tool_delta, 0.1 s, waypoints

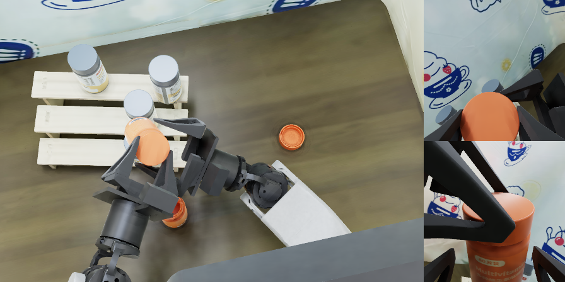R -96 800 235, -89 -41 22, 39 -40 83, 75. L -89 755 212, 27 11 96, 83 48 -29, 51. Camera 1065, 0 96 29, 100 0 0

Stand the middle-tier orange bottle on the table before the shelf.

R497502505500500500501 L500500500499500499485
